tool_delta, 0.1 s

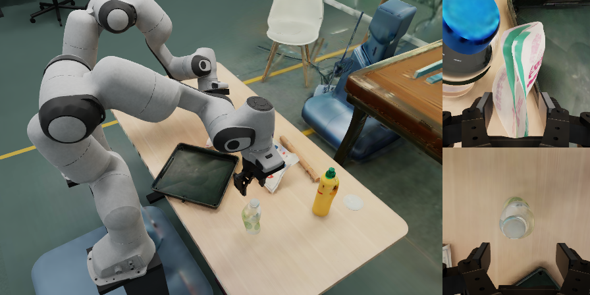R 96 884 745, 0 100 0, -84 0 -54, 62. L -46 1027 1210, 8 80 -60, -57 -45 -68, 44. Camera 1121, 0 69 72, 100 0 0

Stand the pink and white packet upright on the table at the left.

R500500500500500500501 L502505499500499499460
